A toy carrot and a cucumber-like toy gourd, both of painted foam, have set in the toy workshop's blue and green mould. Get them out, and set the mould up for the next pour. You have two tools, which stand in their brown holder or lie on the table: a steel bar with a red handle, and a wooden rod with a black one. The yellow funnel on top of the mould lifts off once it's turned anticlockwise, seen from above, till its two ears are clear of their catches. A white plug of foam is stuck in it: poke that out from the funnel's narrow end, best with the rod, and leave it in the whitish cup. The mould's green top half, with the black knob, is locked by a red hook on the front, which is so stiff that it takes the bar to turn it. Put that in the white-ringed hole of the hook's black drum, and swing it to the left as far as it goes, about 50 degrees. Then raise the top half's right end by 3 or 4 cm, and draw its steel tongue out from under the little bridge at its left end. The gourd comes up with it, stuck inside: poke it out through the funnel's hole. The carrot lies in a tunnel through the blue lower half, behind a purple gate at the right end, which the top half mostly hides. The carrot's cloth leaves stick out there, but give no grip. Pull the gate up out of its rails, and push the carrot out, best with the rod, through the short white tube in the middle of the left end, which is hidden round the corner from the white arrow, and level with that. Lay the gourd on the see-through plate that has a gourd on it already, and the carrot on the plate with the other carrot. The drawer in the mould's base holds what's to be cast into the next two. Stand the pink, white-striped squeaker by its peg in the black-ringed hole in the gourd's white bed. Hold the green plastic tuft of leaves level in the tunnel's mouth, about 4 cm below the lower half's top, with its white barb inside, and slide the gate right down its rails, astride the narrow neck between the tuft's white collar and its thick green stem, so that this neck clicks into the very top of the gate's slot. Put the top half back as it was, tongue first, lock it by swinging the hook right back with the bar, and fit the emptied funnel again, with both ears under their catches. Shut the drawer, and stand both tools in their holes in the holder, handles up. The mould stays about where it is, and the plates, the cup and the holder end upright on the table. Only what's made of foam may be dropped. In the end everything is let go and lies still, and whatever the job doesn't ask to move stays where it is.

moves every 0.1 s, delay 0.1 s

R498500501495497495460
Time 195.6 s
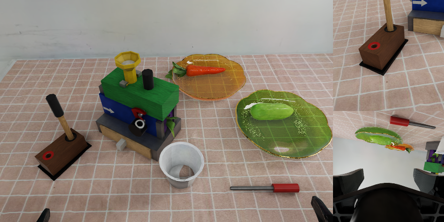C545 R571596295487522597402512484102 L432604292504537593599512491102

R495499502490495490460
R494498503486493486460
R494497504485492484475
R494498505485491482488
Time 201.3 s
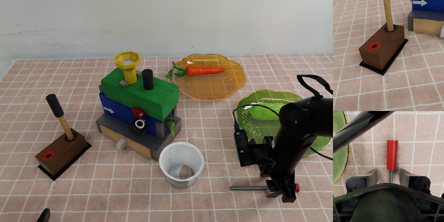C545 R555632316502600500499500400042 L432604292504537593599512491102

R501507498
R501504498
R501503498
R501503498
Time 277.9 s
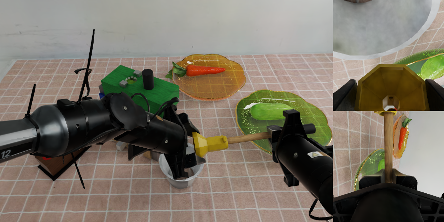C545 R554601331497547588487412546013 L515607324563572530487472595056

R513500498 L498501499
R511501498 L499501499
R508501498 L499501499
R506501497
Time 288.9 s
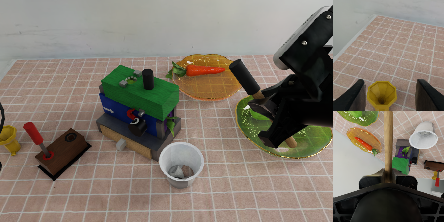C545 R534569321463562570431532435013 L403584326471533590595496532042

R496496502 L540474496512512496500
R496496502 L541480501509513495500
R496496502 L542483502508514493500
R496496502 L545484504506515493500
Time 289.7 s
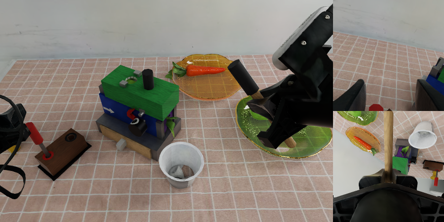C545 R534569320462561569431532435013 L429577326501522597598480504042

R497497502 L543484497504515493500
R497497502 L544482496504515491500
R498497502 L542481495504515492500
R498497501 L542480494504515492500
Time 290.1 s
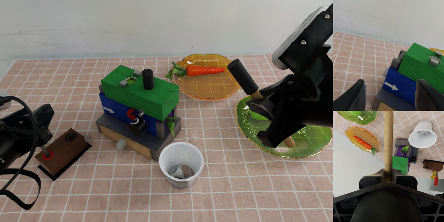C545 R534569321462561569431531435013 L442576325518522596595471489042

R498497501 L544480493504516492500
R498497501 L541481492504515492500
R498497502 L542480493504515492500
R498497502 L543480494503515492500
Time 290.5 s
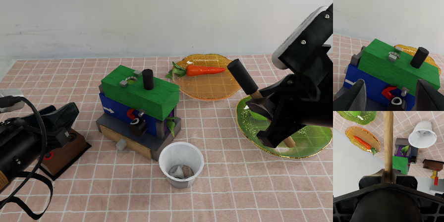C545 R534569321462561569431531435013 L456573323535518592589464473042

R498497501 L542479495504515492500
R498497501 L542479497503514490500
R498497501 L543478498503514489500
R498497501 L543477499503513489500
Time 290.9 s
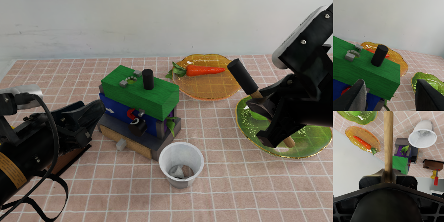C545 R534569321462561569431531435013 L469570321551513585580457459042

R498498501 L544476499504513489500
R498498501 L544476499505512489500
R498498501 L545477499505512490500
R498498501 L531479499505508492500
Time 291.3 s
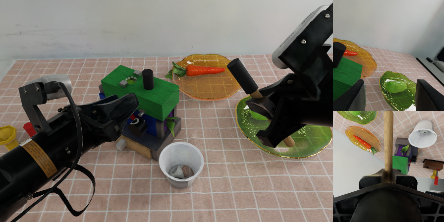C545 R534568321462561570431531435013 L484567321564507577569449448042

R498498501 L531480498504508492500
R499498501 L536480497504509491500
R498498501 L543479496505510489500
R498498501 L531481497505507491500
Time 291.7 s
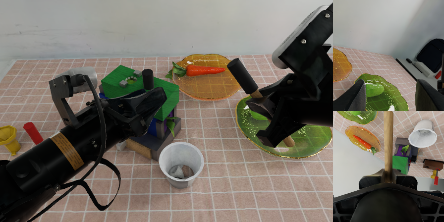C545 R534568321462561570431531435013 L496564321571501570559445441042

R499498501 L531482496504506491500
R499499501 L533483494504506491500
R499499501 L535483493504506491500
R499498501 L531483494504505492500
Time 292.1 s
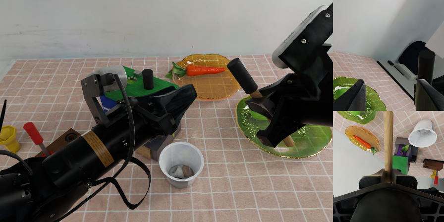C545 R533568321462561570431531435013 L507562320576493565549441436042

R499499501 L525484497504504493500
R499499501 L521486498503503494500
R499499501 L517487499503502495500
R499499501 L514487499503502496500
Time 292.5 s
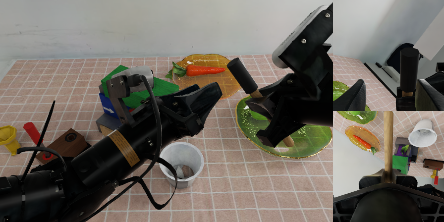C545 R533568321462561570431531435013 L515561319578488561544440433042

R499499501 L512487499503502496500
L511487499503502496500
L511488498503502496500
L511488498503501496500
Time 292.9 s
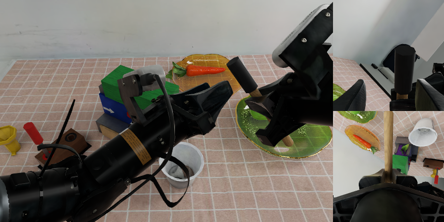C545 R533568321461560570431531435013 L519560320579486560541439432042

L509488498502501497500
L506488499502501497500
L503488499502501497500
L502490498502501498500
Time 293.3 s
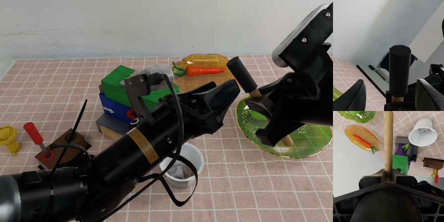C545 R533568321461560570431530435013 L521560320579485560540439432042

L502490498502501498500
L502489498502501498500
L502489498502501498500
L502489498502501498500
L502489498502501498500
L502490498502501498500
L502492498
L501494498
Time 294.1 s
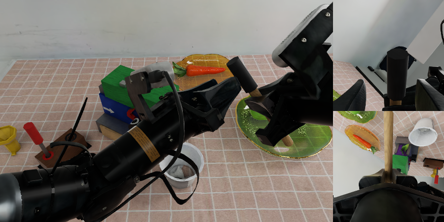C545 R533568321461560570431531435013 L521559320579484560540439431042

L501495498
L501495498
L501495498
L501495498
L501496498
L500497498
L500497498
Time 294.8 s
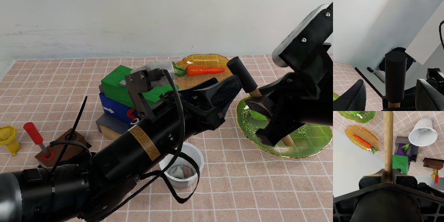C545 R533568321461560570431531435013 L521558320579483560539439431042

L500498498
L500498498
L500497498
L500498498
L500498498
L500497498
L500498499
L500498499
L500497499
L505496503
L510495506
L512496508
L509501506
L508504505498500501500
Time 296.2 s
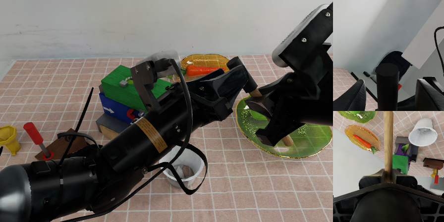C545 R533568321461560570431531435013 L524555322578480559538440430042

L508506505
L509505506
L508505506
L508504507
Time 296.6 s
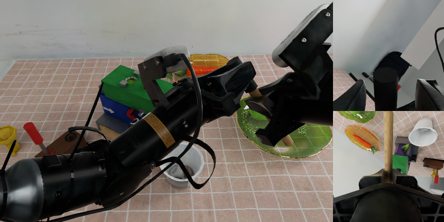C545 R533568321461560570431531435013 L526554323579480559537440429042

L507505506
L505505504
L503506502
L502507502
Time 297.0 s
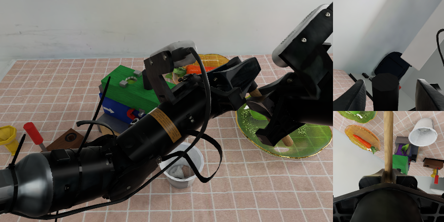C545 R533568321461560570431531435013 L528554324579480559537440429042

L501506502
L501506502
L501506501
L501506501
L501506501
L501506502
L501506502
L501505501
L501505501
L500504501
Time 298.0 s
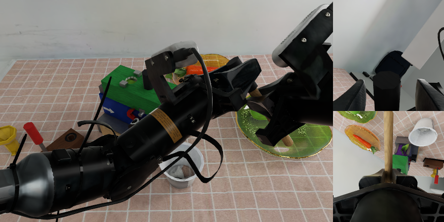C545 R533568321461560570431531435013 L528555324579481559538440430042

L500504502
L500504502
L500504502
L500504502
L500504501
L500503501
L500502501
L500502501
hold
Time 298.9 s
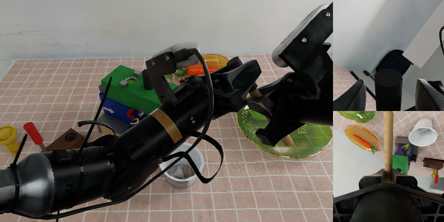C545 R533568321461560570431531435013 L528555324579482559538439430042

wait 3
L500501501499499500460
L500501501500499500460
L500500500500500500474
L500499499500500499480
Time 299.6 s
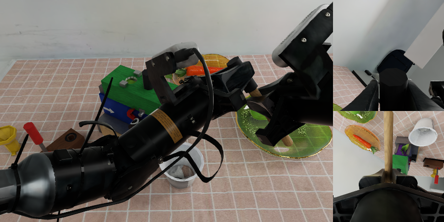C545 R533568321461560570431531435013 L528556325578483560539439431020

L500499499500500499480
L501499499501500500480
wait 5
R500500500500500500530
R500500500500500500530
R500500500500500500521
L499498500
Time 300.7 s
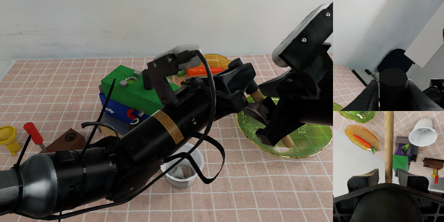C545 R533568321461560570431531435040 L528556325579483559539439431020

L498497500
L498497500
L498498500
R504493492 L498498500
R509486484 L498497500
R512481477 L498497500
R514478474 L499498500
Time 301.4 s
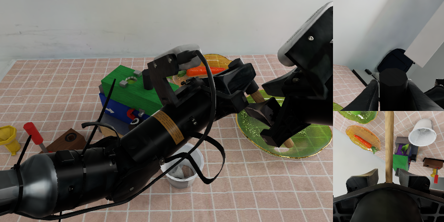C545 R535566319461560570430531435041 L528556324579483559539439431020

R510486481 L498498500
R505493489 L498497500
R502499494 L498497500
R501499496 L498498500
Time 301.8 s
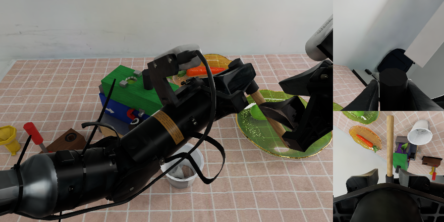C545 R537562314461560570430531435041 L528556324579483559539439431020

R501499496 L498498500
R501499496 L498498500
R501499496 L498498500
R501499496 L498498500
R501499496 L499498500
R501499497
hold
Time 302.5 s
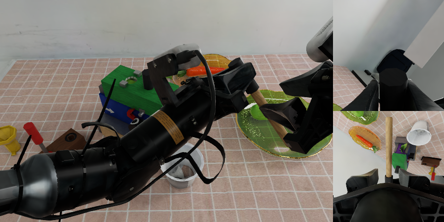C545 R538562314461560570430531435041 L528556324579483559539439431020

hold
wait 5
R495502510498505501508 L484499502500497503490
R491505520497509502508 L469499503500494507490
R489508528495513502500 L458501504499492510490
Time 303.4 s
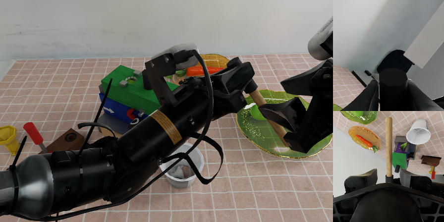C545 R537560314462560571428529436047 L526555324578483560540440431020

R493509523496510500500 L470504503499494509490
R489511526497511501500 L471507507498493511490
R485511530498512502500 L468508511498491514490
R483511531498513503500 L466508513498491515490
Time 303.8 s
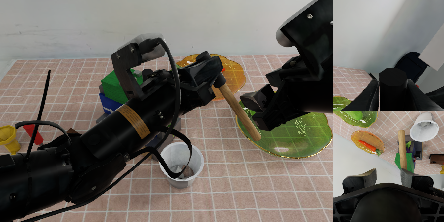C545 R533563322469563572421525444049 L515554326573489567550443435020

R478511532500513504500 L465509513497490515490
R474511532501513505500 L464510512497490515490
R472510532502512505500 L464510511497490515490
R469511530503511506500 L462510510496490515490
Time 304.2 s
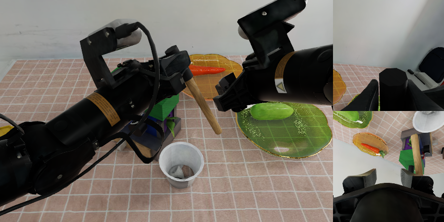C545 R526567332478563575412520457049 L503554330566500575565451442020

R466511528504510507500 L460510509495490515490
R466511525505509507500 L461510507495490515490
R464512522506507507500 L459509504495490515490
R462512520506506508500 L458507502495490515490
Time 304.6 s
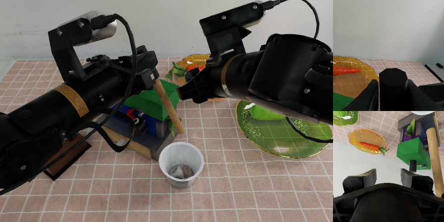C545 R515571340482559579406514468049 L490556333556512582578459452020

R462512518506504508500 L458506501495490514490
R461513515506503508500 L457506499494490514490
R460513513506502508500 L456506496494490514490
R460514511505502508500 L457506494494490514490
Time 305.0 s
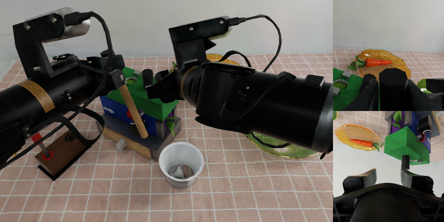C545 R502575345482552583404507474049 L476557333544523586588469464020

R467513512504501507500 L456507491494490513490
R473513513504501505500 L456507489493489513490
R477512513503500504500 L456507488493489513490
R486509510503500502500 L455508487492489513490
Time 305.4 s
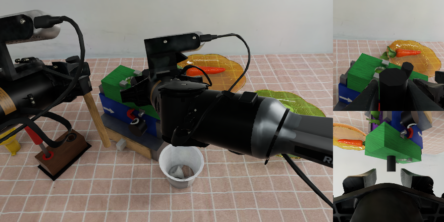C545 R491580348479547586403500477049 L462558330531534589595480475020

R493505506 L456508486491489512490
R497503503 L461508487492491511490
R498502502 L471506489493493507490
R499502502 L477506492494494505490
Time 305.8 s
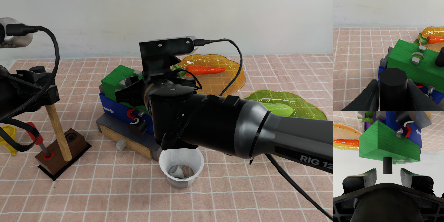C545 R489581350479546586403498477049 L448560326516543589599491487020

R499502502 L480505495494494505490
R498503501 L481504496494494504490
R499503501 L483503497495495504490
R499502501 L485503497496496504490
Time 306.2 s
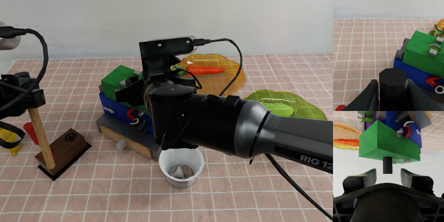C545 R489581350479546586403498477049 L443561324509548587600494493020

R499503502 L487504498496496504490
R499503502 L487503498496496503490
R499503501 L487503498496496503490
R499503501 L487504498496496503490
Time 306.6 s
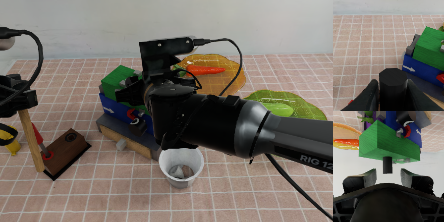C545 R489581350479546586403498477049 L439561323505551586600497496020

R499503501 L491504498497498503490
R499503501 L494503499497498502490
R499503501 L496502499
R499503501 L497502499
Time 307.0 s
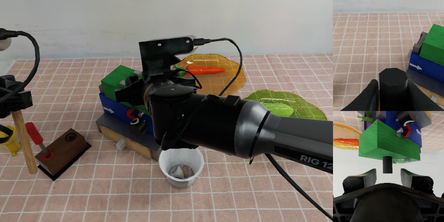C545 R489581350478545587403498477049 L437562323502552585600499498020

R499503501 L497503500
R500503501 L497503500
R500503501 L497503500
R499502500 L497503500
R500502500 L498503500
R500502501 L498503500
R500502501 L498503500
R500502500 L497503500
R500502500 L498503500
R500502500 L498503500
R500502501 L498503500
R498506508 L497503500
R496509514 L497503500
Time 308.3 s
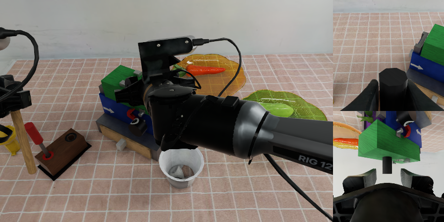C545 R489581350478545587403499476049 L437562323502552585600500498020

R497507513 L498503500
R499506515 L498503500
R500504515 L498503500
R499504515 L498503500
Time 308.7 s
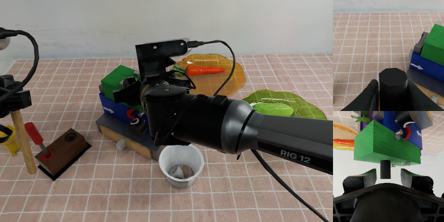C545 R487584354478546586403498476049 L437562323502552585600500498020

R500503511 L498503500
R500503509 L498503500
R501503509 L498503500
R500503510 L498503500
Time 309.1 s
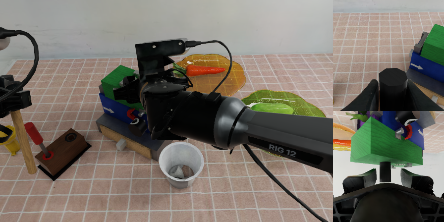C545 R486585357478546586403498476049 L437562323502552585600500498020

R500503511 L498503500
R500503511 L498503500
R502502508 L497503500
R502500505 L498503500
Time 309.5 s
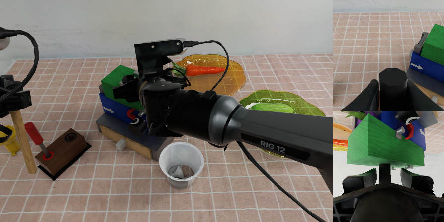C545 R486587359478546586403498476049 L437562323502552585600500498020

R502499504 L498503500
R502499504 L498503500
R503500503 L498503500
R503500503 L498503500
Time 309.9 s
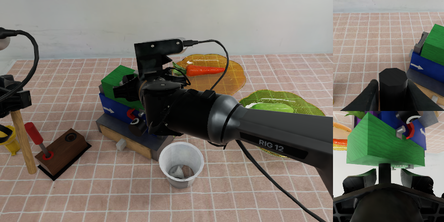C545 R485587360478545586403498476049 L437562323502552585600500498020

R503500503 L498503500
R503500503 L498503500
R503500503 L498503500
R503500503 L498503500
R502500502 L498502500
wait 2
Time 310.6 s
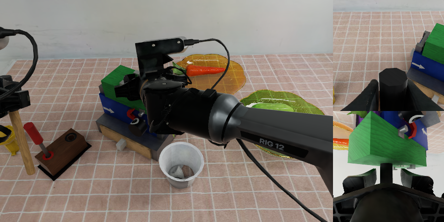C545 R486587360478545586403499476049 L436562323501553585600500499020

R500500501500500500460
R500500501500500500460
R500501500500500500466
R498501499500499500477
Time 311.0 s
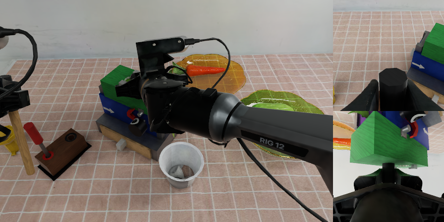C545 R487586361479545587403499477024 L436561323501553585600500499020

R499501499500499500477
R498501499500499500477
R498501499
hold
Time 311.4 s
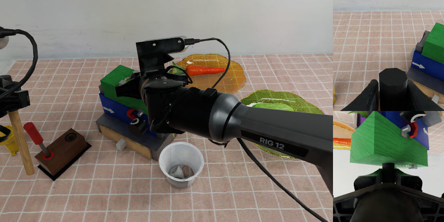C545 R487586361479545587403499476024 L436561323501553585600500499020

R498501499
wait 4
R498499500499500498490
R497496501498500497490
R496494501497500495490
R497493501497500495490
R497492502497500494490
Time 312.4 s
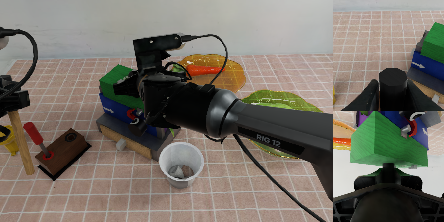C545 R486586361479548585403501476024 L436561323501553585600500499020

R496492502498500494490
R496491502498500493490
R495491502498499493490
R494490503498499493490
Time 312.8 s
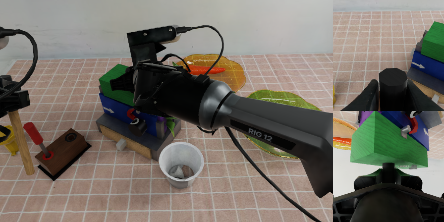C545 R485584362483552584403505477024 L436561323501553585600500499020

R494490503498499493490
R494490503498498493490
R493490503498498493490
R495492503499498495490
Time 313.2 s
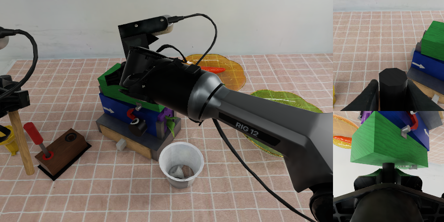C545 R484582362487556582403512477024 L436561323501553585600500499020

R496496501
R497498501
R497498501
R497498501
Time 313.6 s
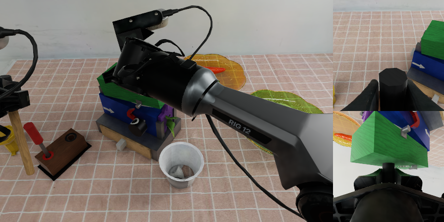C545 R483581363488557581404515476024 L436561323501553585600500499020

R497498500
R497498500
R497498501
R497498501
R497498501
R497499500
R498498500
R498499500
R501498499
R503498497
R506498495
R509497494
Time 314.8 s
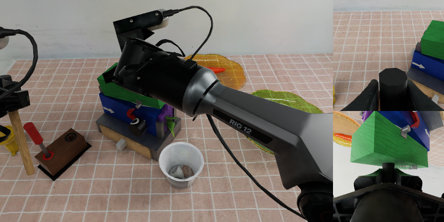C545 R483581363488557581404514476024 L436561323501553585600500499020

R510496492
R512495492
R510495493
R508493495
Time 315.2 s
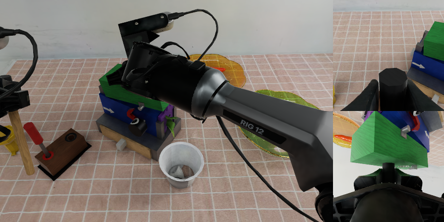C545 R485581361486557581404513475024 L436561323501553585600500499020

R507491496
R507489496
R507487495
R508486495
